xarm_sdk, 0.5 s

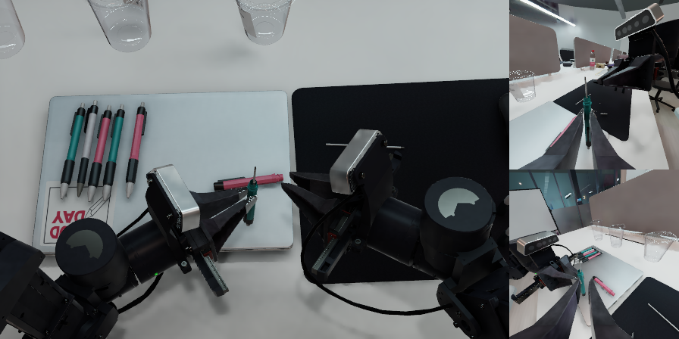R 323 -30 145, 53 84 -16, 82 -55 -17, 14. L 324 29 107, 49 -87 2, -87 -49 7, 9. Camera -3 4 849, 44 1 -90, -1 -100 -2
right.set_servo_cartesian([322.6, -30.0, 144.8, -131.9, -76.5, 8.9])
right.set_gripper_position(130)
left.set_servo_cartesian([323.9, 29.0, 107.3, 72.0, -85.8, 47.6])
left.set_gripper_position(90)

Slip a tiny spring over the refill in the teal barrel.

right.set_servo_cartesian([354.9, -100.6, 72.5, -176.7, -20.1, 37.7])
right.set_gripper_position(137)
left.set_servo_cartesian([324.1, 29.3, 107.6, 72.1, -85.8, 47.5])
left.set_gripper_position(0)
